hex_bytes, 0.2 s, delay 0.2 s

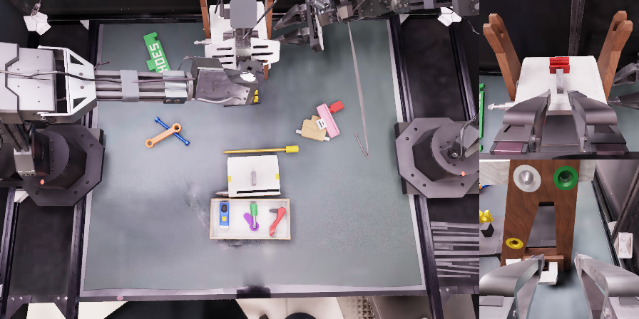R 101 732 493, -92 39 -6, -6 2 100, 32. L -1 625 421, -6 53 85, 100 1 7, 19. Camera 802, 0 98 21, 100 0 0

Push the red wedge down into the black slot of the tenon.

7285DF68D8B673C77F5AF63F81964B7FA7FE7F6A3E
